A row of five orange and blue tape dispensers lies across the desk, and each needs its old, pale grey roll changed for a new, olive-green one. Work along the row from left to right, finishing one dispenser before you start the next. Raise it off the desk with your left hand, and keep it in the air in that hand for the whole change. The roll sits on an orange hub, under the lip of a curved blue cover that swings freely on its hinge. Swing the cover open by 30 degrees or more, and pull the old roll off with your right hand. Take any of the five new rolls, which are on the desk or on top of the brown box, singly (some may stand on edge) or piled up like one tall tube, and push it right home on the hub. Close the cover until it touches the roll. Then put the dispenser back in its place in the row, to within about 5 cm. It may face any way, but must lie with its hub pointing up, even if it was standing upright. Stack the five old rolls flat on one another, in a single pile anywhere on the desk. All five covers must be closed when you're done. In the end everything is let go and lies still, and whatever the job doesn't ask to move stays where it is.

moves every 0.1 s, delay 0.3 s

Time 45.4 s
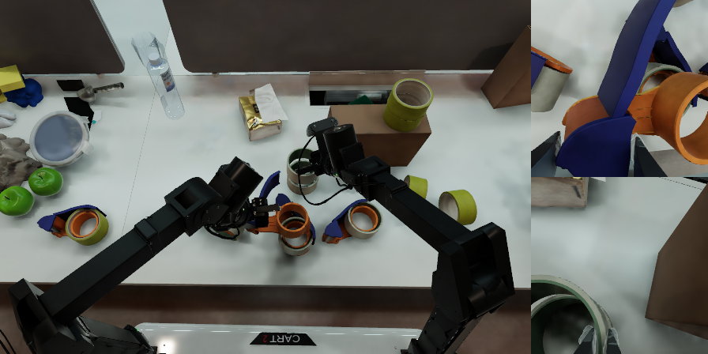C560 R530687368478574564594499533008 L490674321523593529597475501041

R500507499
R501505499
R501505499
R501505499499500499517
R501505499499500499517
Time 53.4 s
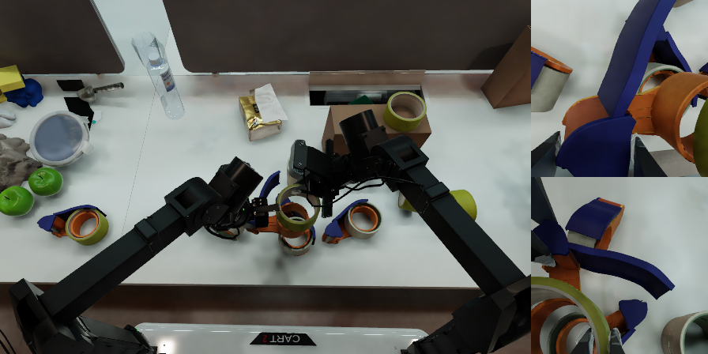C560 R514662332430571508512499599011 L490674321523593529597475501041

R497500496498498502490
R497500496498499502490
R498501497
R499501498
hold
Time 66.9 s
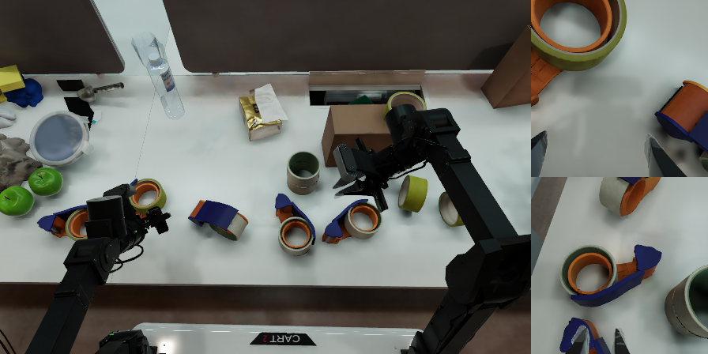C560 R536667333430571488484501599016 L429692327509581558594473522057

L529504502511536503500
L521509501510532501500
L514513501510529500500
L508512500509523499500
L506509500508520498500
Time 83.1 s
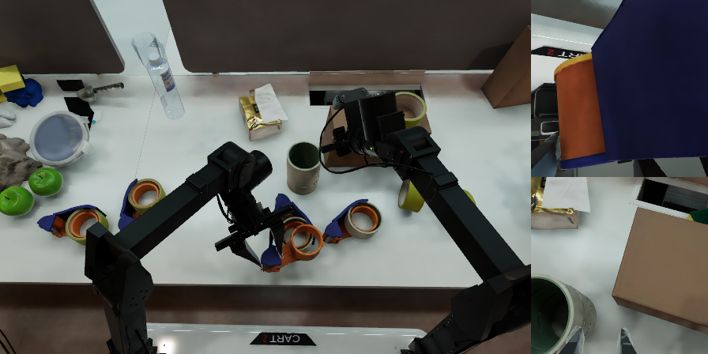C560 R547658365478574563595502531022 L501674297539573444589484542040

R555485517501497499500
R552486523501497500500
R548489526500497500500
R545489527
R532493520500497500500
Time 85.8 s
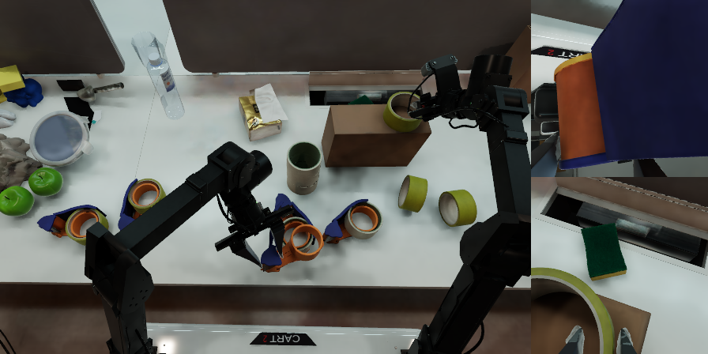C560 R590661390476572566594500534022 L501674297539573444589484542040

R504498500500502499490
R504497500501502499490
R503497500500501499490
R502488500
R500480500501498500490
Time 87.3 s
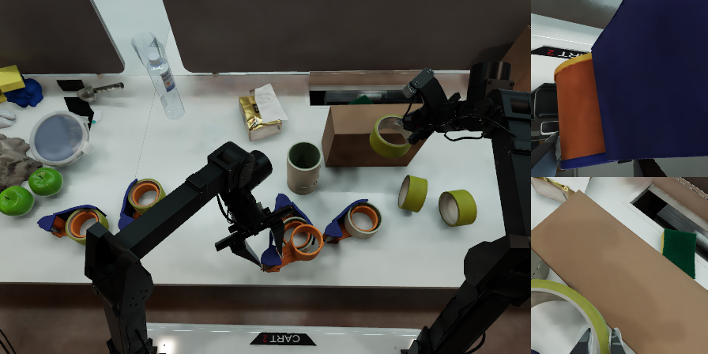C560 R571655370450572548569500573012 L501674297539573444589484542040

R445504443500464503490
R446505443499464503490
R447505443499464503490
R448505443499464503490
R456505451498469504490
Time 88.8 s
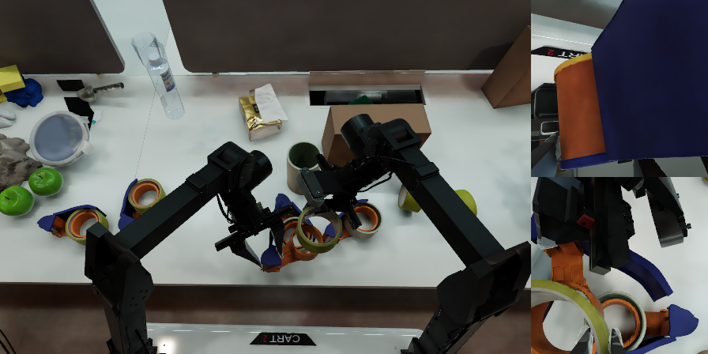C560 R517665319435572476464499593012 L501674297539573444589484542040

R499498496497500502490
R498498496497500502490
R498498496498500502490
R499498496
R499498498
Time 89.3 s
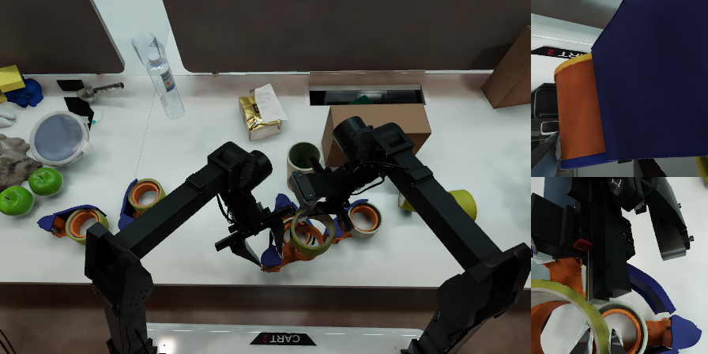C560 R516665319435572476465500594012 L501674297539573444589484542040

R499499499
hold
hold
hold
R498502500
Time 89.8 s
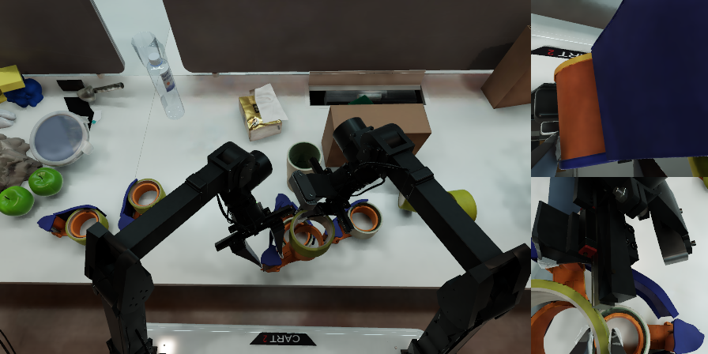C560 R515665318434570475465500594012 L501674297539573444589484542040

R496504500
R496505501
R497503501
R498502500
R499505500
R498508500
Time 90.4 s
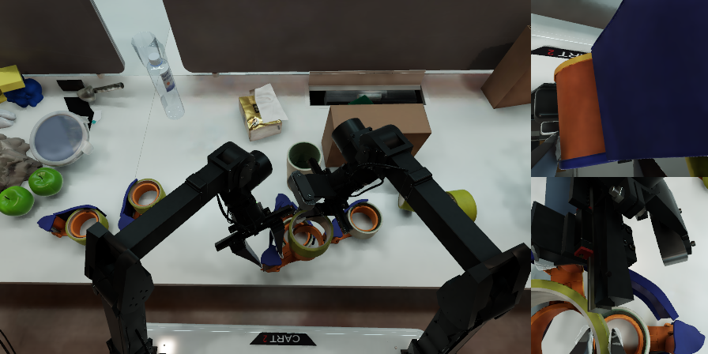C560 R515665318433570475465500594012 L501674297539573444589484542040

R498509501
R498509501
R499506500
R499507500
R499508500
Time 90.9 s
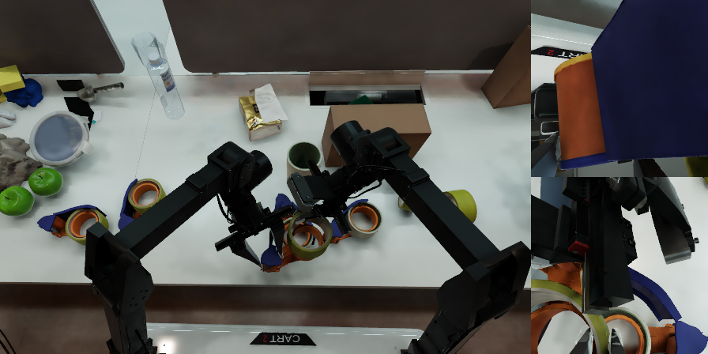C560 R515667318433570475465501594012 L501674297539573444589484542040

R499508501
R499507501
R499508501
R499508501
R499508501
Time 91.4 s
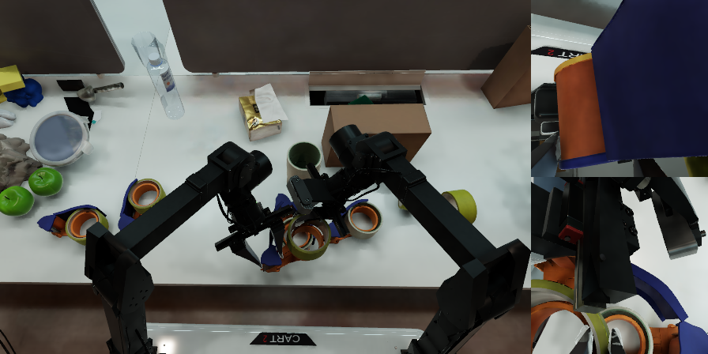C560 R514670318433570475466501594012 L501674297539573444589484542040

R499510501
R499509501
R499509501
R499510501
R499509501
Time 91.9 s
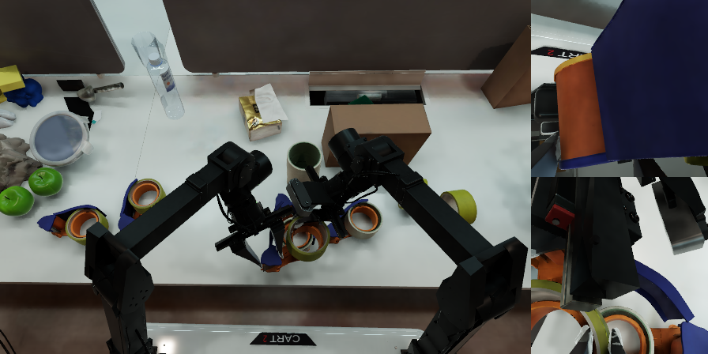C560 R514673318433570475465501594012 L501674298539573444589484542040

R500506501
R500504501
R500503501
R500503501
R500503501
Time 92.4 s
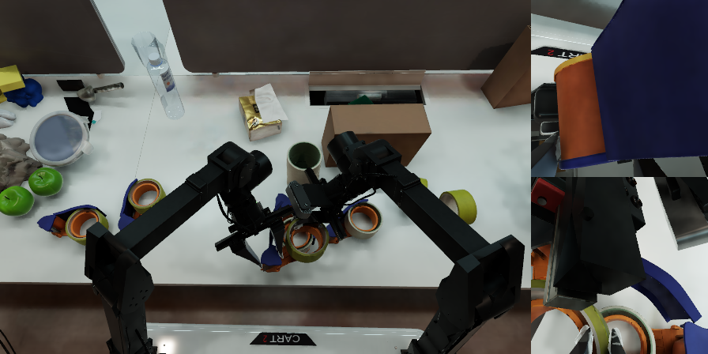C560 R514675318433570475465500594012 L501674298539573444589485543040

R500503501
R500503501
R501502501
R501502501
R501502500
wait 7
R501501501500500499514
R501501501500500499513
R501501500500500499509
hold
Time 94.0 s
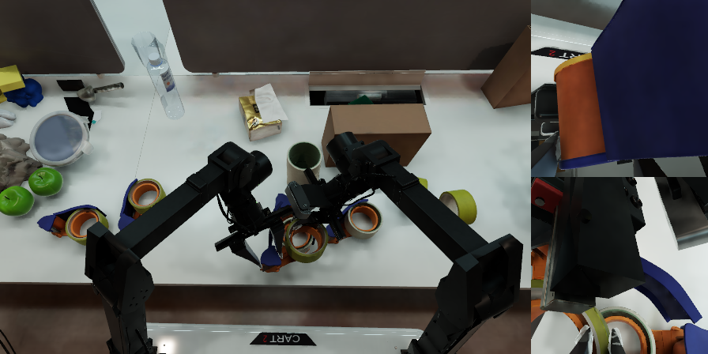C560 R514676318433570475465500594012 L501674298539573444589485542040

hold
hold
R500489499
R500479499
R500476500500504502500
R501480501500508502500
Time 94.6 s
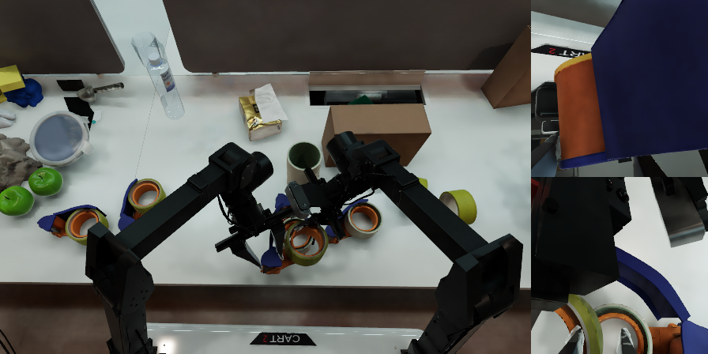C560 R514676319434571475465501594022 L501674297539573443589485542040

R511483505500516502495 L497499501499495504490
R521485510500523502495 L495497502498489508490
R531485515501530502494 L490494504497479514490
R535485516501533502500 L486493506496472520490
R538486517501534502500 L483493507494467523490
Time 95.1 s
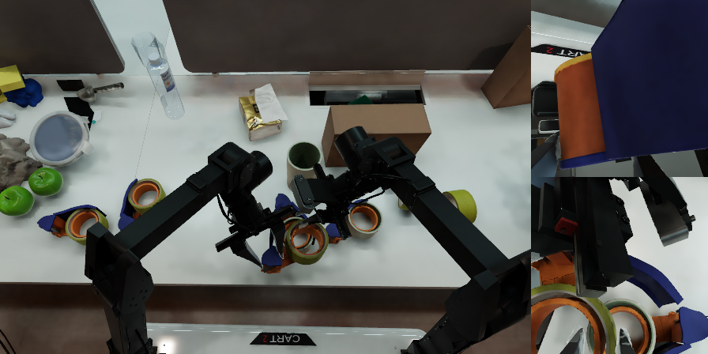C560 R518669319433572483478503597020 L501674297540573444588486545040

R539487518501534502500 L482494507494466524490
R539488518502533502500 L481493506494465524490
R538488518502532502500 L480493505494465524490
R529489515502525502500 L479492503494464524490
R520491512502518502500 L477492502495464524490
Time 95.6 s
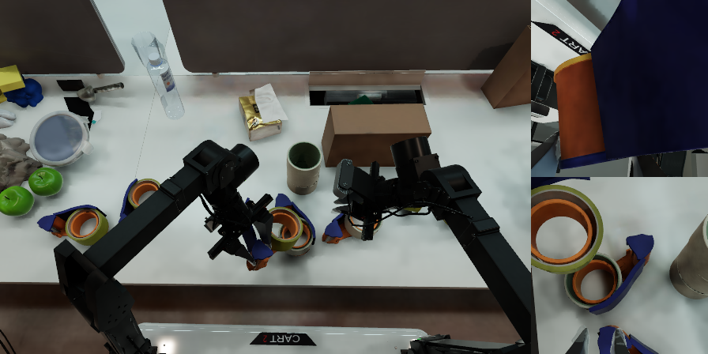C560 R539665325436573523535502594016 L495668300540581458556514582040

R509493508502509503500 L479492500497471520490
R502493505503503503500 L481494499498477516490
R498494504503500502500 L486497499500485511490
R497493503503500502500 L489499499501490508490
R497493503503500502500 L490501499502493506490
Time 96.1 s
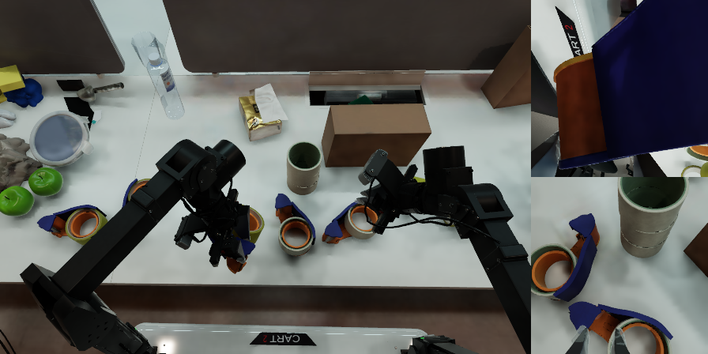C560 R548664328444574538558502581016 L488663300534589468510530595040

R498493504503500502500 L490502498502495506490
R498495503503499502500 L489503500503497504490
R498496501 L487505501503498503490
R498497500 L479517509507505497490
L472528517511511491490
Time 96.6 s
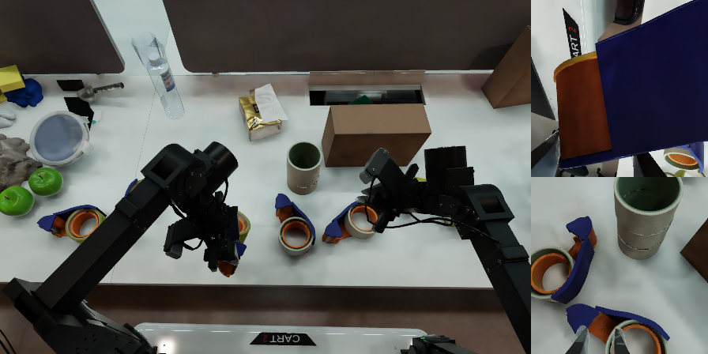C560 R548663329444573539559502581016 L485661298532591473496530595040

L469539528515520484490
L471545532516527480490
L473548535517532478490
L475548534517533477490
L478544531516531478490
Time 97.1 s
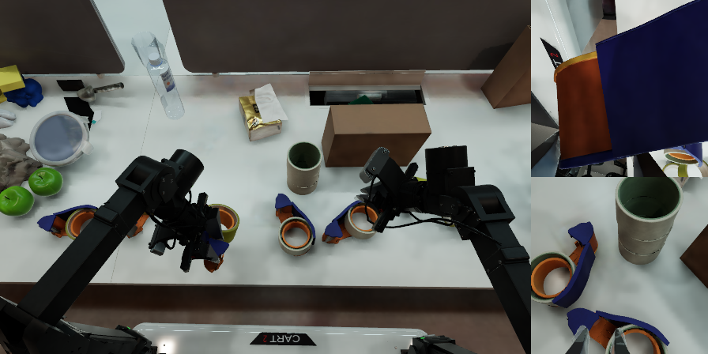C560 R548662329442571540558501581016 L472674305545587478517516597040

L480539527514529479490
L488528516510521486490
L494519508506513491490
L499514502503506496490
L501514499501503498490
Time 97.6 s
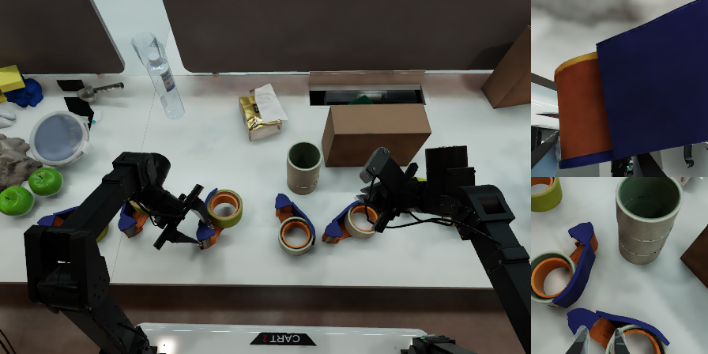C560 R548662329442571540558501581016 L461693318560575472553488584040

L500509499
L500505498
L500502498
L500502498
L500502498
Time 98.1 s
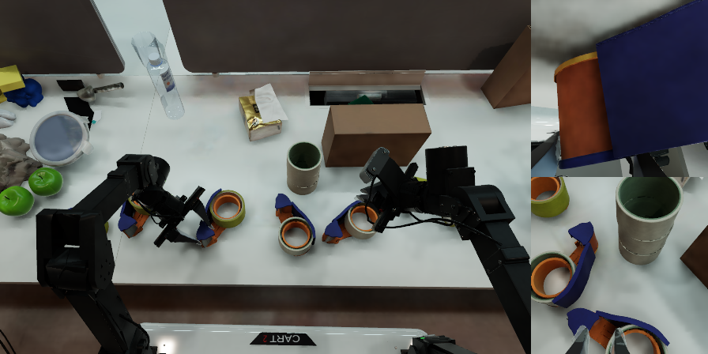C560 R548662329442571540558501582016 L461698320561573471560481578040

L500502498
L500502498
L500501498
hold
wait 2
L500500500499499500519
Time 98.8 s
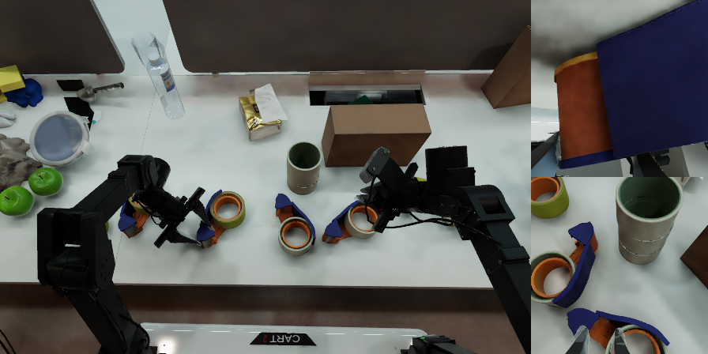C560 R548662329442571540558501582016 L461699319561573470560481578040

L500500500499499500519
L500500500500500500516
L497502499
L497502499
L497502499
L498502499
L492494503
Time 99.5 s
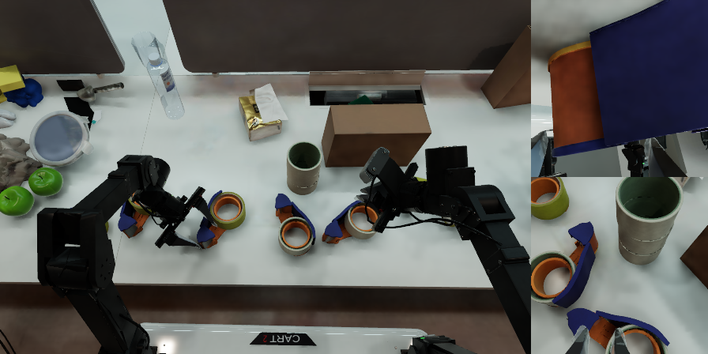C560 R548662329442571540558501582016 L461698320563572471559480578058

L487486506
L488484505501502501500
L492487501502505502500
L496485499507511505500
L498481499512516507500
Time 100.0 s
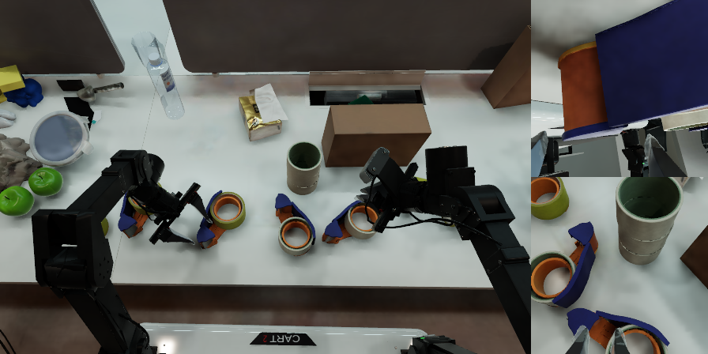C560 R548662329442571540558501582016 L458695321562573471559480578058

L503482501515519505500
L505486502516518503500
L512493506519520500500
L518495511523522497500
L523498515526523494500
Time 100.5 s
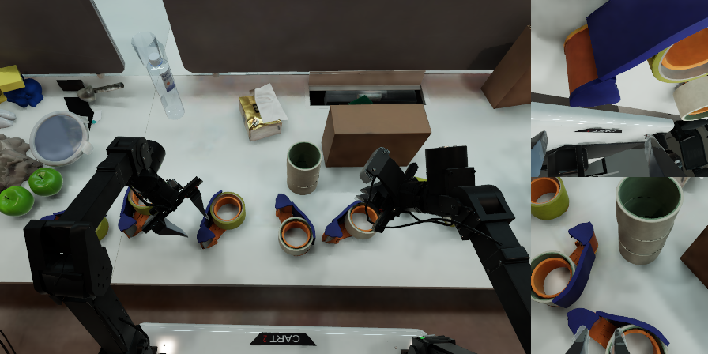C560 R548662329442571540558501582016 L457688322551581471575475561058

L524499515526523493500
L526500516526524493500
L527500517526524492500
L528500517526523491500
L529499517526523490500
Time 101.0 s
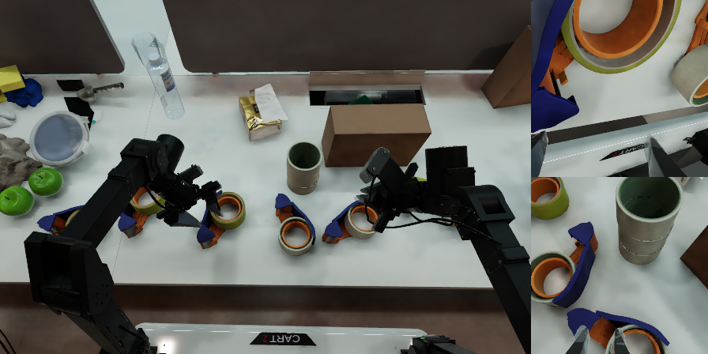C560 R548662329442571540558501582016 L466687325548586484587456521058

L530498518527524489500
L531498517527524489500
L531498517527524489500
L532498517527524489500
L532498517526524489500
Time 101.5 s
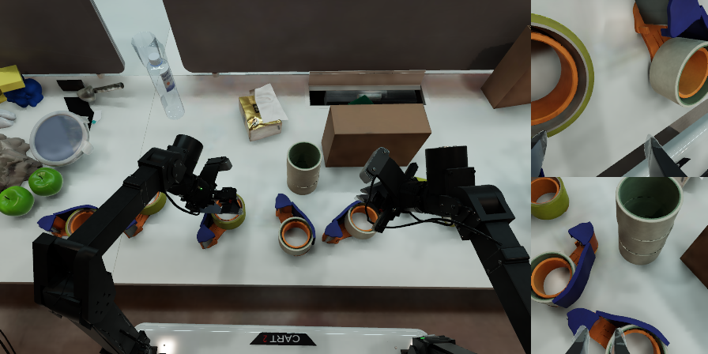C560 R548662329442571540558501582016 L479689332556583498578447466058

L533500517526525489500
L532499516525524489500
L531499515525524488500
L525497513520519490500
L520496510516514492500
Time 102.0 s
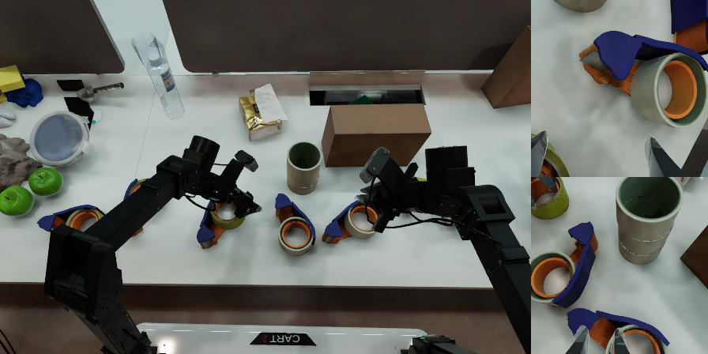C560 R548662329442571540558501582016 L492691338568574504550458424058

L513494507510508495500
L508494504506504496500
L505494503503502497500
L504495502503502497500
L504495502502502497500
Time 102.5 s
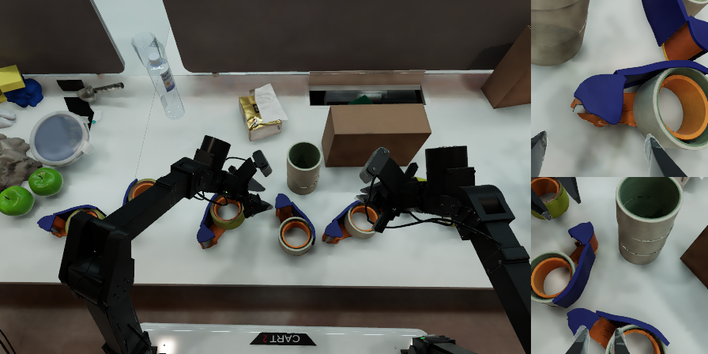C560 R548662329442571540558501582016 L498692341574568504533470410058

L504495502502501497500
L503496501
L502498501
hold
hold
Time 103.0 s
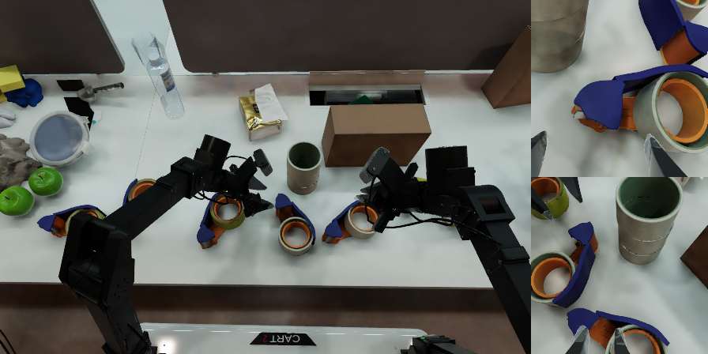C560 R548662329442571540558501582016 L499691342575566505531472409058

L506506501501501499500
L511512502502501499500
L514517502502501499500
L514519503502500499500
L512516504
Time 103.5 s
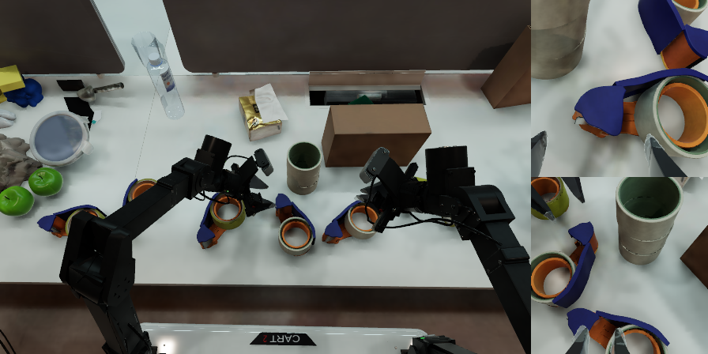C560 R548662329442571540558501582016 L500692342576565505529473408058

L511514504
L510512504
L509513504
L504509504
L501504504
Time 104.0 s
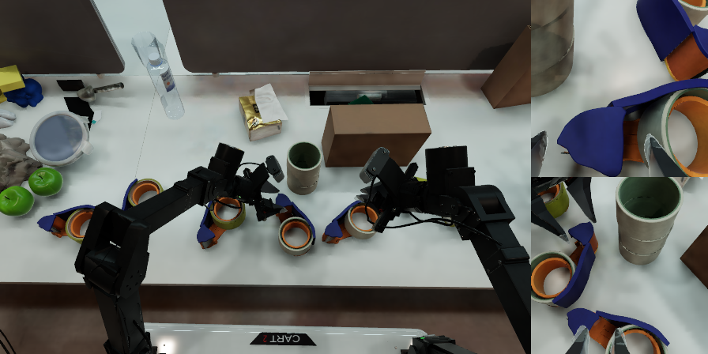C560 R548662329442571540558501582016 L507698342578563505527474407058

L499502503501499501460
L499502503501499502460
L499502503501499501460
L499502503500499501461
L499502503501499501461
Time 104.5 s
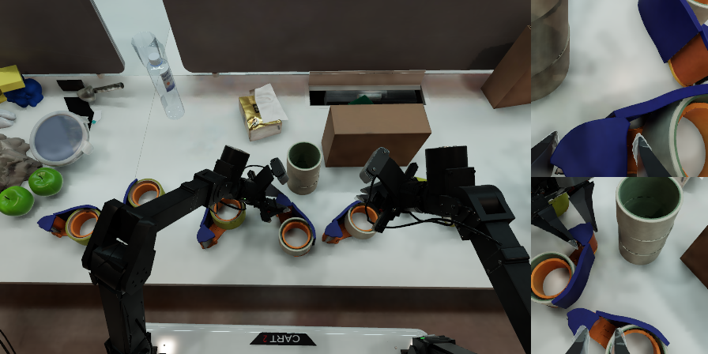C560 R548662329442571540558501582016 L509701343577563505527474407040

L499502502501499501461
L499492502
L498483501
L496476496497496505490
L495469491494494508490
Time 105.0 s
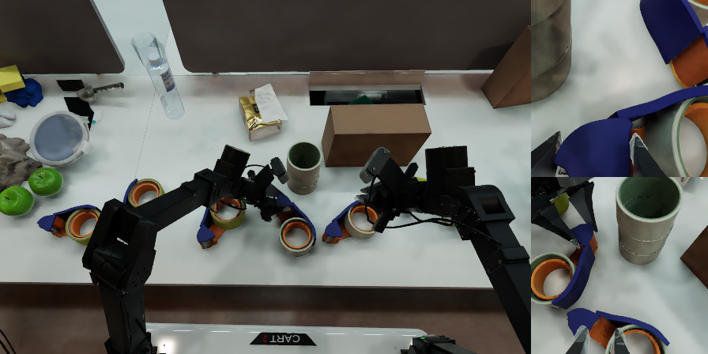C560 R548662329442571540558501582016 L509701343577564505528474408040

L491458483487488514490
L487452476482483520490
L483448470478478522490
L480450467477476523490
L479457466477476521490
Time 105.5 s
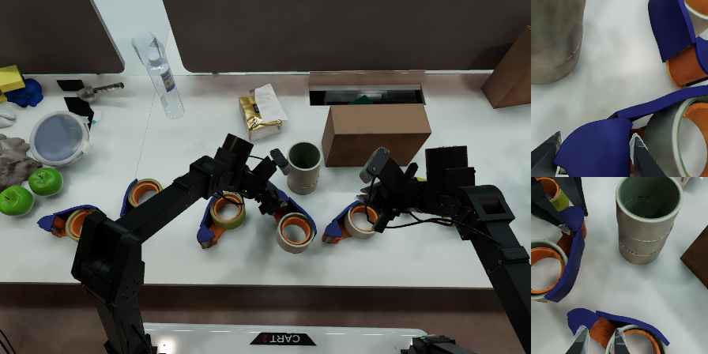C560 R548662329442571540558501582016 L505686340561579508547472416040

L481463466478476519490
L485479472483481513490
L490488478488486507490
L495494484493489502490
L498495487496490499490
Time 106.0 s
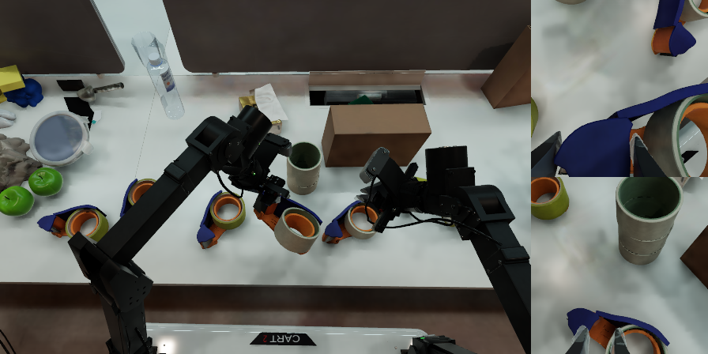C560 R548662329442571540558501582016 L499666330534594501578472444040

L506498490502490495490
L514499495507490491490
L531505507519491487490
L543510516528492484490
L552511525534494483490
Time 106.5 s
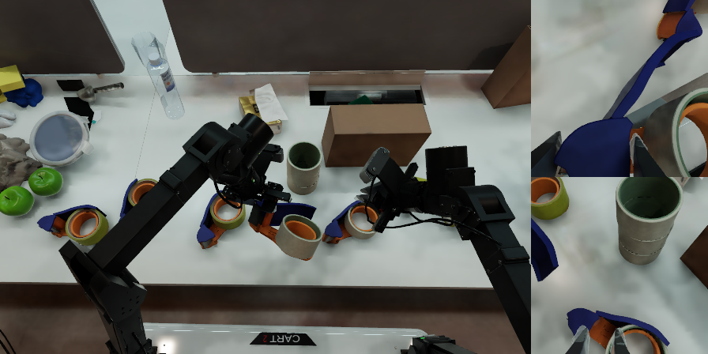C560 R548662329442571540558501582016 L499666323533595503587471461040

L554508531537495482490
R500507500 L543501528531496485490
R500514500 L532493523524498487490
R500516501 L519489515514499491490
R500514502 L508492508507499496490
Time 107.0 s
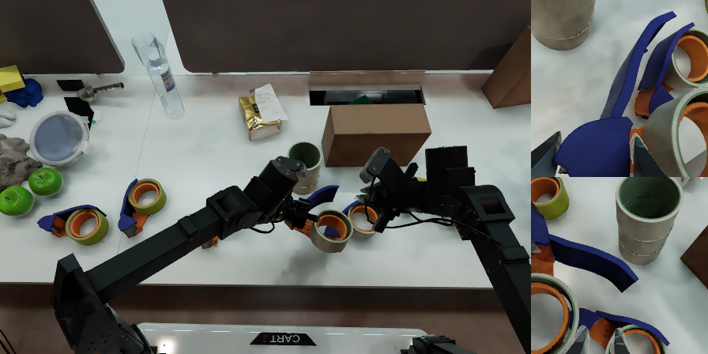C560 R548663329442571540558501582016 L516677330545579542586475455040

R500507502 L503492504503500498490
L502493503
L503494502
L503493501
L503494502
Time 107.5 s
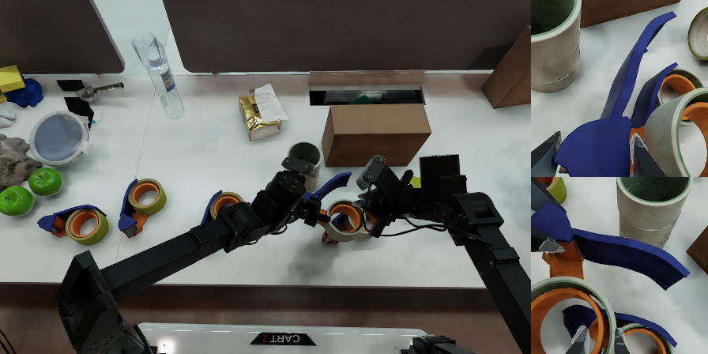C560 R548669329442571540558502581016 L522677334550568553584475453040

L502495501
L501496501
L501497501
L500498500
hold
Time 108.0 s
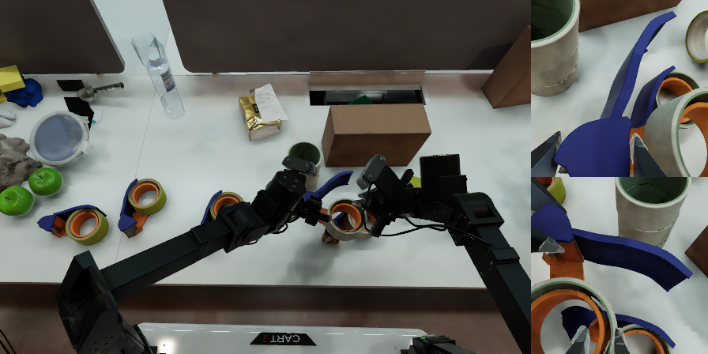C560 R548668329442571540558501581016 L522676334551567554584475452040

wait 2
R499503503
R499506506499498501500
R499508507499497501500
R499507507499497501500
R498502505
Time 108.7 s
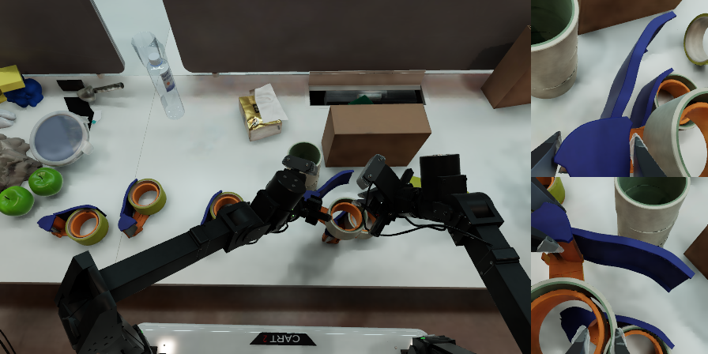C560 R548669330442571540558501582015 L523675334551567554584475452040

R499500503
R499504501
R499509501
R499513501
R499513501
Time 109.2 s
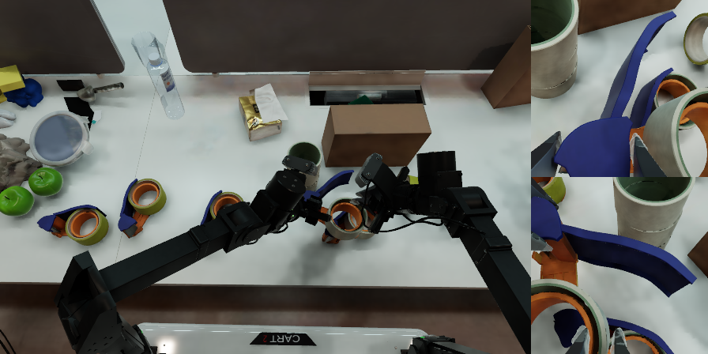C560 R548672332440571538555502583015 L523675334551567554584474452040

R499508500
R499504500
R500502500500500500485
R500502500500500500485
R503503501500501498493
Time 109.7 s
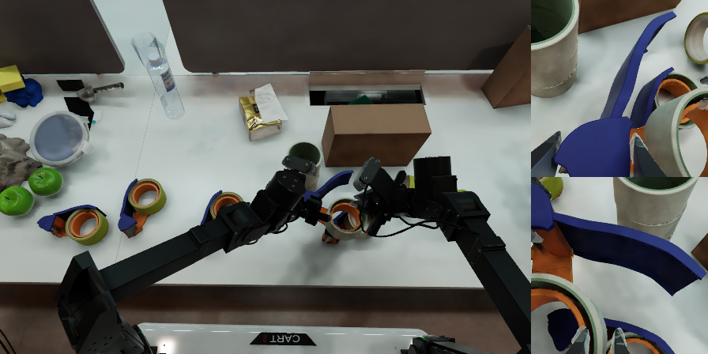C560 R547676332440571538555503583015 L522675334551567554584475452040

R503503501500501498493
R503502501500501498493
R503493501
R503484501
R502475501
R500471501 L498503500
